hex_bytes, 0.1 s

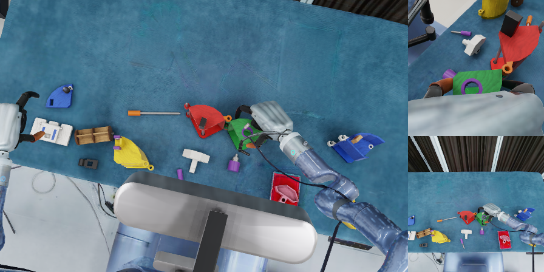R 109 972 195, -60 76 -24, -37 -1 93, 72, tips 0 88 128, -8 148 137, -13 79 74, -29 85 66, -47 88 59. L -407 879 214, 48 80 36, -2 -40 92, 83, tips 1 83 131, 12 157 135, 23 76 91, 36 81 76, 55 87 71. Camera 1103, 0 98 18, 100 0 0

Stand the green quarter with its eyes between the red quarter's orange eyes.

81080A7F47FC8087FEBAB800800800800800800800800800800800800800800800800800800800800800255800800800800800800800800800800800800800800800
